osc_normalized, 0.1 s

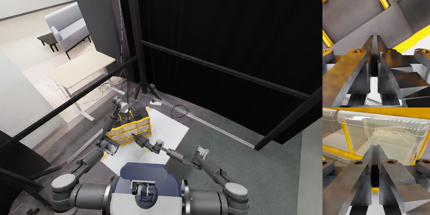R 564 240 161, 60 72 -35, 76 -64 0, 0. L 609 261 333, 21 -3 -98, -12 -99 0, 0. Camera -101 -67 1355, 65 4 -76, 5 -100 0

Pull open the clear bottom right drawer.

[-0.076, -0.050, -0.013, 0.000, 0.008, -0.012, 1.00, -0.008, 0.003, -0.001, 0.001, 0.017, 0.004, 1.00]
